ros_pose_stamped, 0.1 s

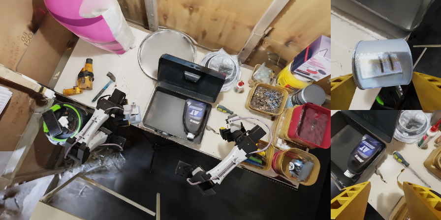R 298 -333 232, 43 39 -81, 67 -74 0, 57. L 175 207 111, 8 -33 -94, -88 -46 8, 94. Camera 57 -75 1419, 17 7 -98, 37 -93 0
right_pose: {position: {x: 0.2978, y: -0.3330, z: 0.2317}, orientation: {x: -0.889, y: -0.341, z: -0.286, w: 0.112}}
right_gripper: {position: 0.0568}
left_pose: {position: {x: 0.1749, y: 0.2070, z: 0.1112}, orientation: {x: 0.847, y: -0.503, z: 0.122, w: 0.122}}
left_gripper: {position: 0.0936}

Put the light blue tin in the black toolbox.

right_pose: {position: {x: 0.2978, y: -0.3331, z: 0.2318}, orientation: {x: -0.889, y: -0.340, z: -0.286, w: 0.112}}
right_gripper: {position: 0.0578}
left_pose: {position: {x: 0.1725, y: 0.2086, z: 0.1084}, orientation: {x: 0.861, y: -0.483, z: 0.145, w: 0.065}}
left_gripper: {position: 0.0940}
